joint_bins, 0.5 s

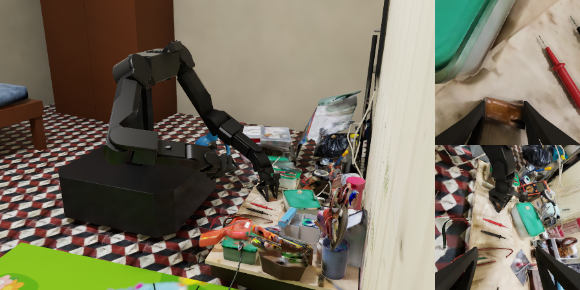R joints -29 51 54 -94 -2 29 -8, 524 -166 221, 40 77 -49, 82 -7 56, 69. L joints 34 -1 -29 33 8 -21 -31, 651 54 14, 41 -34 -85, -63 -77 0, 44. Torso joints 315. Base. Camera 1015 -1577 878, -34 88 -34, 93 36 0

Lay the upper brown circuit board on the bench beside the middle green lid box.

128 128 128 128 128 128 128 178 129 129 128 127 127 128 128 151 128 128 128 128
